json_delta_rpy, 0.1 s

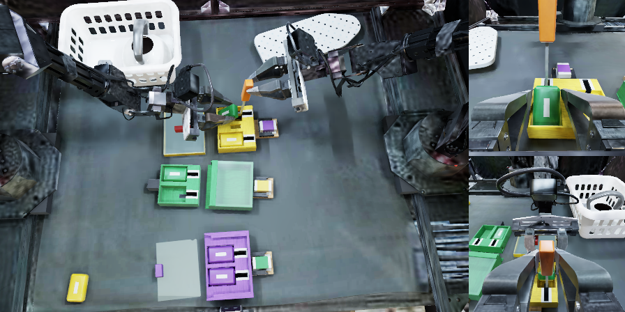R 121 -66 154, -1 95 -31, 100 1 0, 16. L 120 -18 47, 2 -95 -32, -100 -2 1, 33. Camera -279 -7 831, 34 -2 -94, -6 -100 0

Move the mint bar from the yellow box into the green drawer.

{"right": {"grip": 0.00}, "left": {"position": {"x": 0.2, "y": -0.2, "z": 5.8}, "grip": 0.00}}
